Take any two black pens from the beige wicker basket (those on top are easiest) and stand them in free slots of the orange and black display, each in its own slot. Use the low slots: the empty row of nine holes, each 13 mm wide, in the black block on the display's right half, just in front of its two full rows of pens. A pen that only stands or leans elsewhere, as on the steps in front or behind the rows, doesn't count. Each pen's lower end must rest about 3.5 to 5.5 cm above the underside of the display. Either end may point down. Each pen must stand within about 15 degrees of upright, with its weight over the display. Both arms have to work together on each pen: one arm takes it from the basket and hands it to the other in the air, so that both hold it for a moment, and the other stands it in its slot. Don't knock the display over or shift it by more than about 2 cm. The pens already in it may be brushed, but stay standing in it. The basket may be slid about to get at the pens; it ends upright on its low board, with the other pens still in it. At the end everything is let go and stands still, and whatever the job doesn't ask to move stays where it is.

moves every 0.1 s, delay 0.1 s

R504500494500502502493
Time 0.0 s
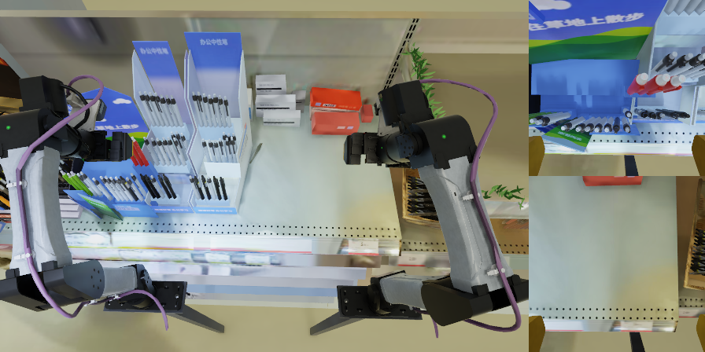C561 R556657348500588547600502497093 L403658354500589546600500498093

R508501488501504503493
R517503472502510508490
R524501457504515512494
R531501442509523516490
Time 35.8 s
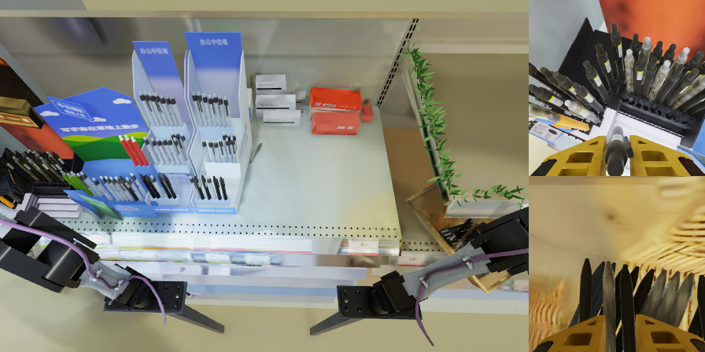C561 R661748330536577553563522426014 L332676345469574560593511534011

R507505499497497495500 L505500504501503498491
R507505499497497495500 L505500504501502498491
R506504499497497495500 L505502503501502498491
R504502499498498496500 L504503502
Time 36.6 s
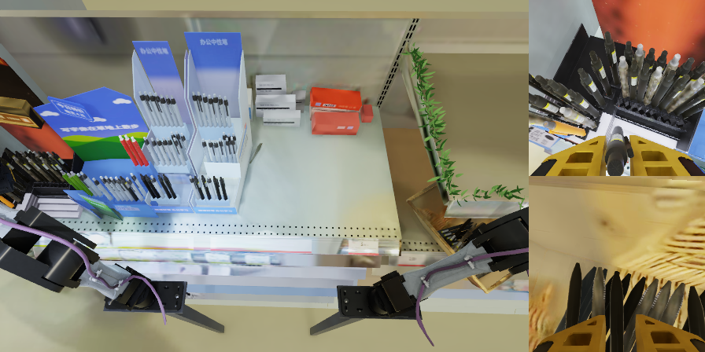C561 R663749330538576552567516427014 L333675347471573562594510532011

L501503499
L501502499
L501502499
L501502499
L501502499
L501502499
L501502499
L501502499
L501502499
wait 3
R498503500500500501500 L504504501499501499491
R497504499500500502500 L508506504499502498491
R495509499499500503500 L507507514498505498491
R494513498499500504500 L505507523498506498491
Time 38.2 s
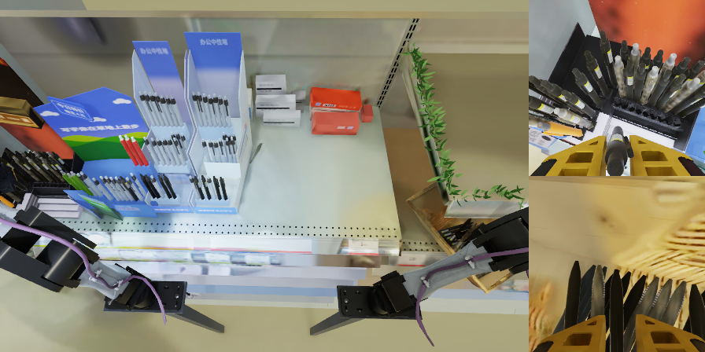C561 R662750330538577552567516427014 L335676348473574562595509530011

R492516497498500505500 L502508526498506498491
R491517497498500505500 L498502525500505500491
R492514497498500505500 L495497516500503501491
R492513497499500504500 L493496510
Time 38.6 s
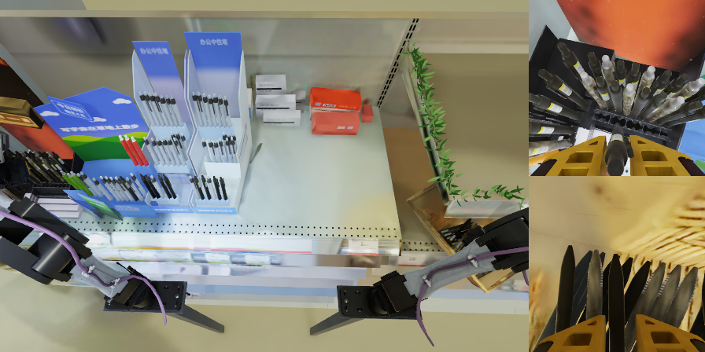C561 R660755329534579550566518427014 L337681356482576562597505523011

R493511498499500504500 L492497505500500501491
R493510498499500504500 L494500503
R493509497499500504500 L494501503500500500491
R492509497499500504500 L494502503
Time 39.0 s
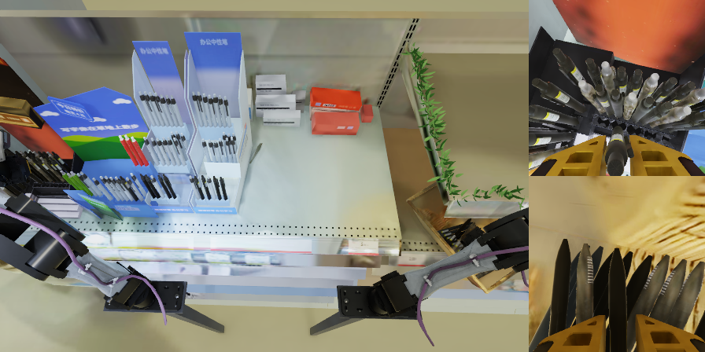C561 R660756329533580550566518427014 L336683357483577561597504523011

R491509497499500504495 L493505504499500499491
R491509497499500504495 L493506504
R490509496499500504500 L492508505499500499491
R490509496498500504500 L492508505499500499491
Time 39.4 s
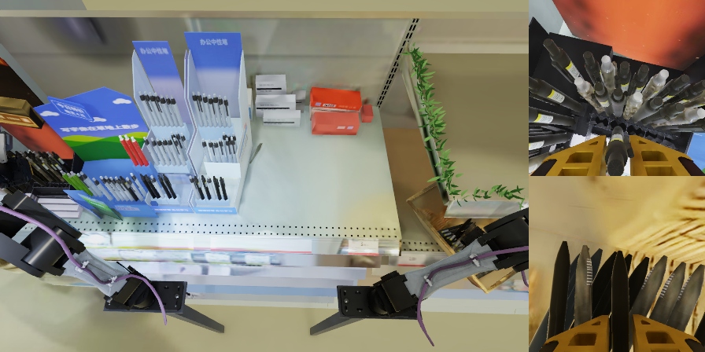C561 R660756329534580550566518427010 L335687357486579559597501522011

R490509496498500504500 L491510505498500498491
R490509496499500504500 L490512504498499498491
R491507497499500504490 L490511502498499499491
R492504497499500503490 L490512502498499500491
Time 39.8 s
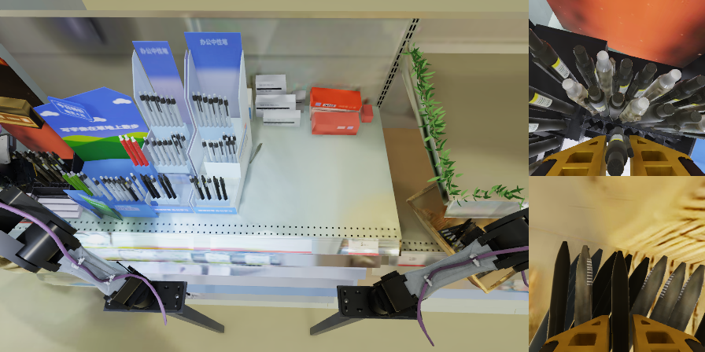C561 R660756329534579551566518427009 L335692359490581558598496522011

R494501498499500502491 L490507502
R495499498499500502492 L490503502499499502491
R500489500500500499492 L491500501
R504481501501500497492 L491499501
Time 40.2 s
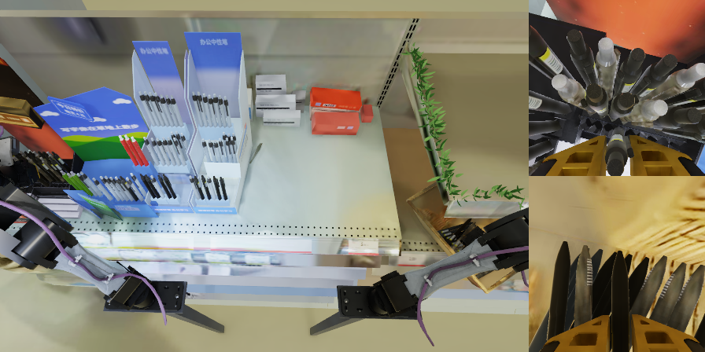C561 R660756329534579551566518427009 L335694359492582557597495522011

R506475502502500495492 L491499501
R509469503503500494492 L491499501
R508470503503500494492 L491499501
R508471503502500494492 L491499501
R506475502502500495492 L491499501500499503491
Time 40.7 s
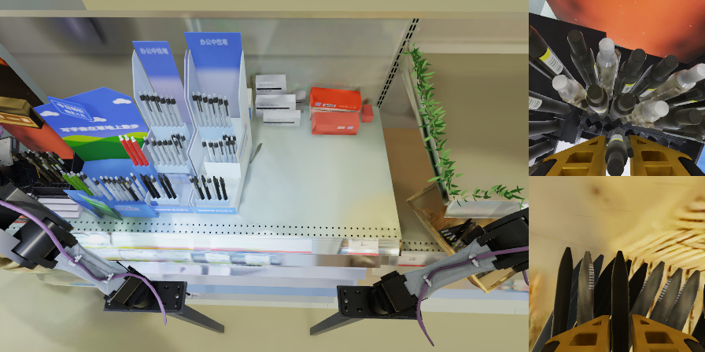C561 R661754330535578551566518427009 L334695359492582556597494522011

R505478502502500496492 L492499501500499503491
R505478502502500496492 L492499501500499503491
R505478502502500496492 L492499501500499503491
R504480502502500496492 L492499501501499503491
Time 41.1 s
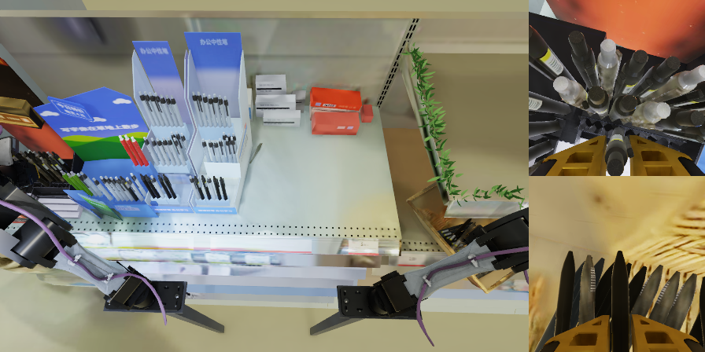C561 R662752330536578551566517427009 L334695359493582556597494522011

R502487501501500497492 L493499501501499503491
R499496499 L493499501501499503491
R497502499 L493499502501499503491
R498502499 L494499502501499503491
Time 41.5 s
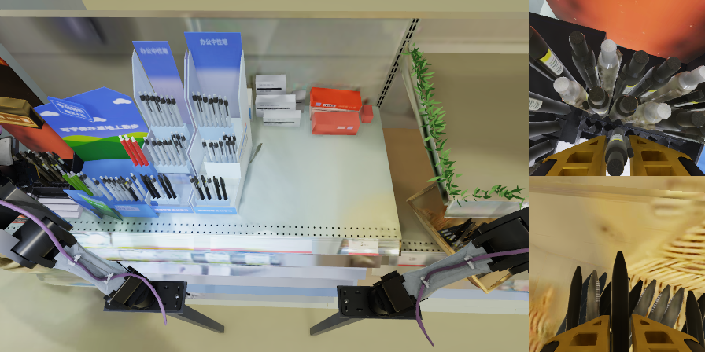C561 R663748330538576552567516427009 L334695359493582556597494522010

L494499502501499503491
L494499502501499503491
L494499502501499503491
R502493498500501498492 L494499502501499503514
R503486496501502496492 L494499501501499503514
R499468493504502495492 L494492497501499503511
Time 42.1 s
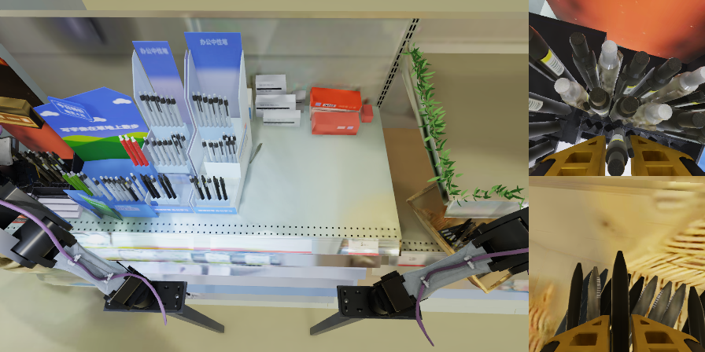C561 R662748330538576552567516427009 L333695359491582556597496522023

R497452490508503494492 L499486491
R473447492515500502492 L506470482
R451451494522497512492 L512455472
R427466502524492523492 L533440465500503501500
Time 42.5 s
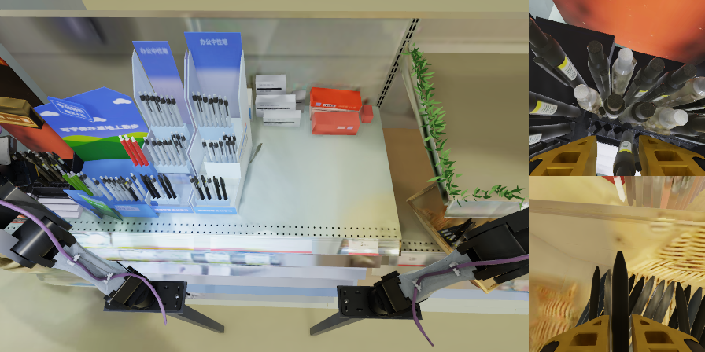C561 R656732327542569559567521429009 L332693358490582556598497521023

R415476511524489529492 L553428460500505502500
R409483518523487532492 L577427465501509503500
R407484520521486533492 L595438472500513500500
R406485522518484534492 L605459478498516497500
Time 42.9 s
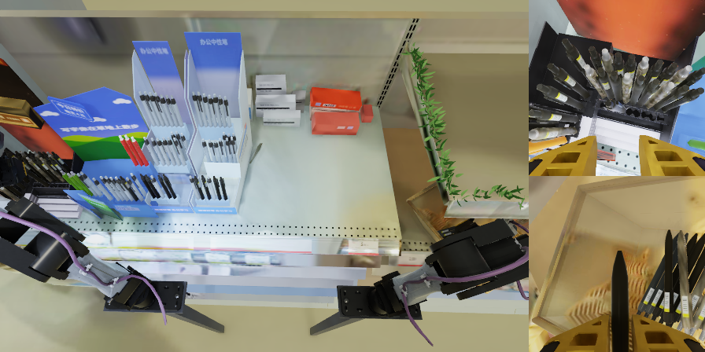C561 R631725330519562576564551442009 L342670350482578560598509517023

R405484522516483534492 L612477484496519494500
R405486519512482535492 L613490484495520493500
R404488515509481535492 L611496482495520494500
R405489510505479536492 L609498481496522495500
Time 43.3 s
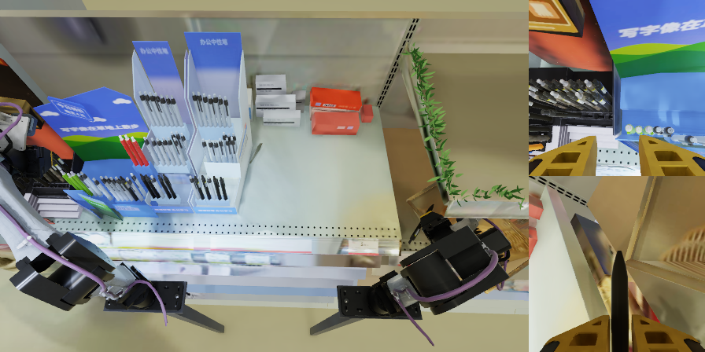C561 R602722337487553584555574462009 L372659352491576565599516494023

R405490506502478536492 L606499481496522495500
R407491500496477536492 L602502480497523495500
R407491495491476536492 L598506479496524494500
R411490490484474534492 L593508476497524495505
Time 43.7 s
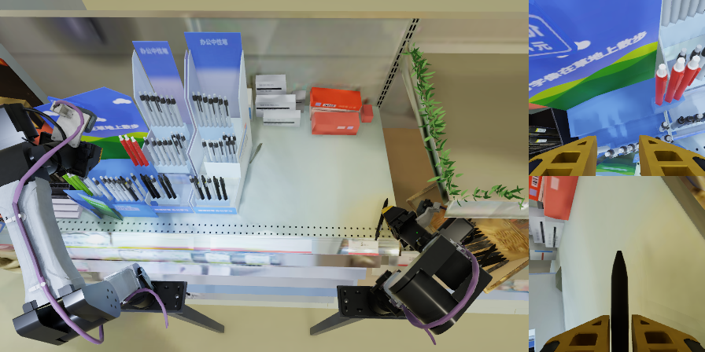C561 R572720339450545574539588473009 L404655353510573568591521464023

R413490486479473533492 L589507477498524496505
R417482489472474527492 L586505477500524497505
R421474495467475521492 L582503479503523498500
R428460508465480512492 L578502480504521498500
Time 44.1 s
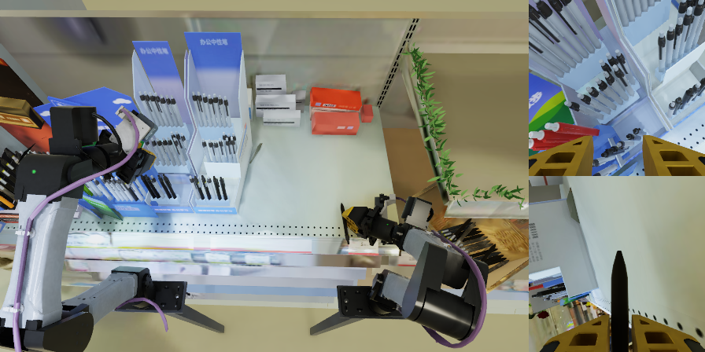C561 R542717335419542541528589464009 L436655350533571562572523435029

R435453517464486505492 L576502480506520498500
R441451519462494498492 L574501481507517498500
R445453518460499493492 L574504483508516499500
R449454516460505489492 L573505483508513499500
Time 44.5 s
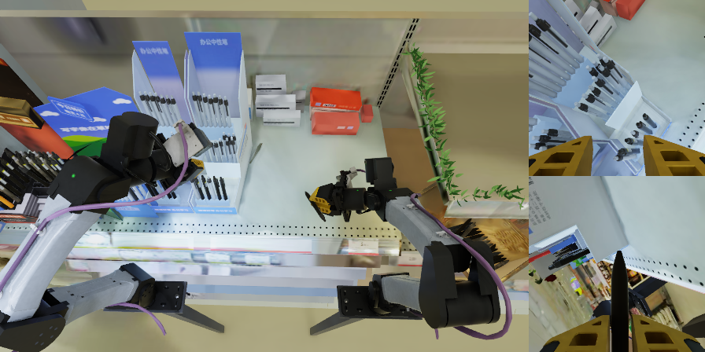C561 R520697342412546514534579449009 L465654344551564557550531419029

R451454515461508486492 L572504483510512498500
R459460511465510485492 L564502484510508498500
R466467510468512485492 L556502485510505497500
R479483506474511487492 L538501489507502497500
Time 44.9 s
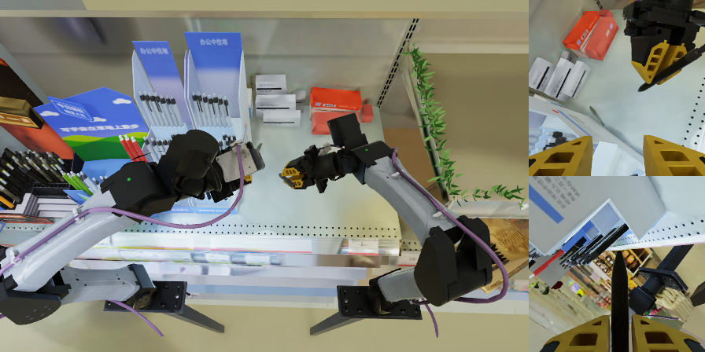C561 R503678347417555503538561430009 L491655338561558555536542416029

R487494503479510489492 L523500492505500497500
R496504501484507491492 L507500495502498498500
R498507502489505494492 L499502495
R499507504493503496492 L495504495
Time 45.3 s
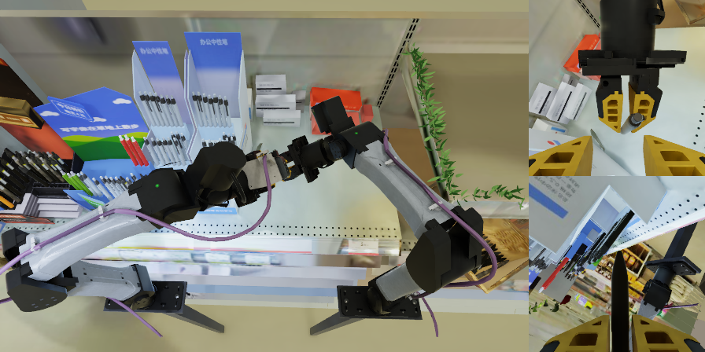C561 R500675347421561500536547420009 L498653337563552558536546419029

R498506505495502497492 L494506494497499500500
R498505505496501498492 L494507493496500501500
R497505505497501498492 L494508493496500501500
R498504504498501498492 L493508493496500501500
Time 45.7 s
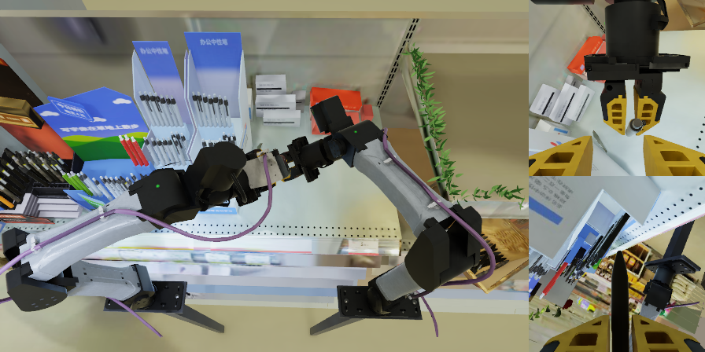C561 R500676348422562499536544418009 L498653338563551559538546420029

R498502503 L494508493497500501500
R499499501 L494504493
L494499495
L495497497
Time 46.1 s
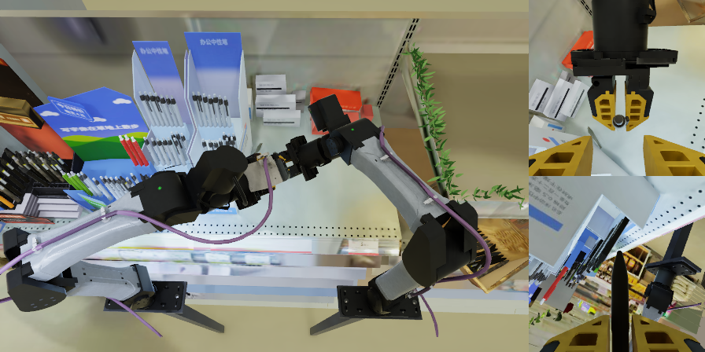C561 R500676348423563499536543417009 L497655336562553558537544419029

L497499498
hold
hold
hold
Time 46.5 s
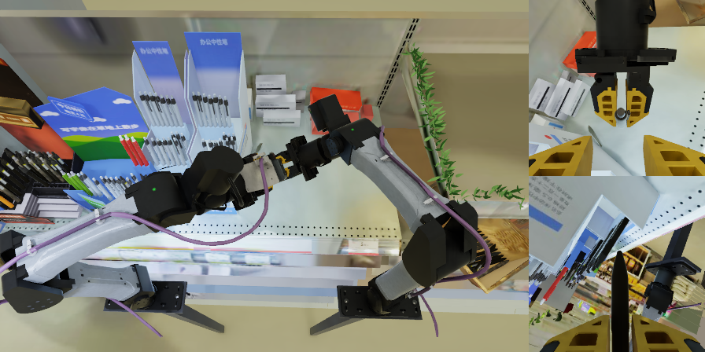C561 R500676348423563499536543417009 L497654336562553558538544419029

hold
L505505504499500502500
L509509508498500503500
L514515513497499505500
L519520518497498507500
L518516518498498505500
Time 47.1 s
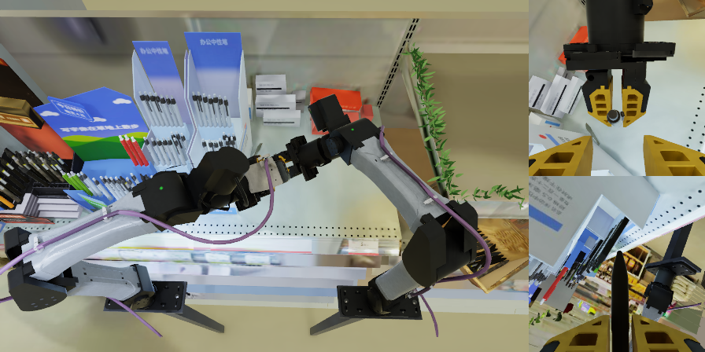C561 R500676348423563499536543417009 L499660337559558556535544417029

L514508518499498503500
L510500515
L509497513
R499499500 L507494510500499499491
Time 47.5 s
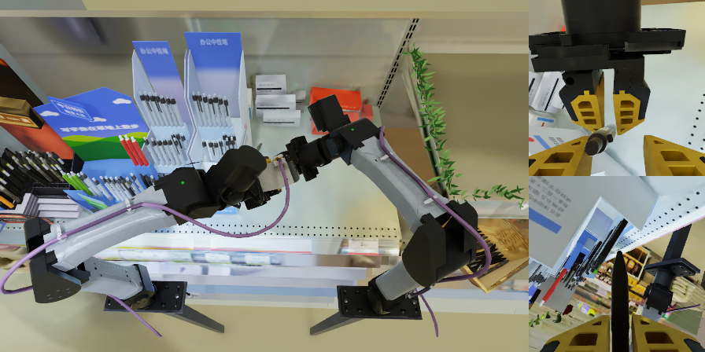C561 R500677348423564499536542417009 L501665340555562556534544417029

L507492509500499498491
L507493508500499498474
L507494507500500499479
R499498502 L508496505500501499491
